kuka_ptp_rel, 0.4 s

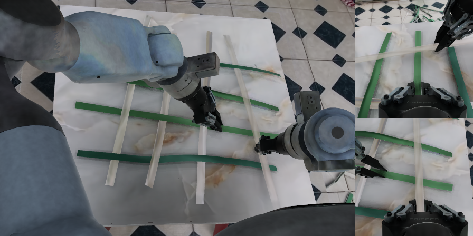R joints 4 31 -69 120 122 -14 62, 395 -194 18, 36 2 -93, 2 -100 -1, 17. L joints -25 -72 95 -74 -62 5 33, 459 -108 10, -10 -62 -78, -99 17 0, 15. Camera -2 207 862, 48 -21 -85, -10 -98 19

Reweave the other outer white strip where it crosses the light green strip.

R: PTP_REL {A1 1.86, A2 -9.80, A3 -2.10, A4 -1.12, A5 -11.01, A6 -12.60, A7 -16.03}
R: GRIP(0.5)
L: PTP_REL {A1 0.06, A2 -0.01, A3 -0.04, A4 0.04, A5 0.04, A6 -0.09, A7 0.00}
L: GRIP(6.1)
